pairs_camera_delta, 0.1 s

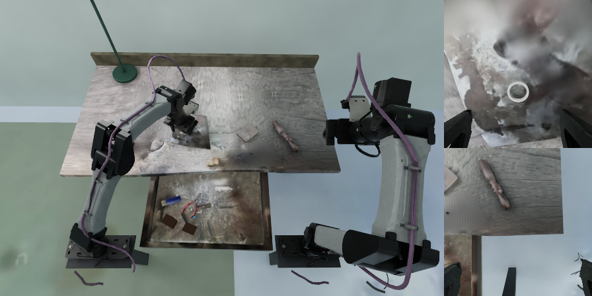R 347 -39 684, 0 3 100, 100 0 0, 90. L -159 -82 981, 3 32 95, 88 43 -17, 69. Camera 877, 2 -47 -88

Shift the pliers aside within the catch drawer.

R: position x=+0 y=+0 z=+0 | L: position x=+11 y=+20 z=-49 rotation rx=+0.0 ry=+0.5 rz=-0.4 grip=+1
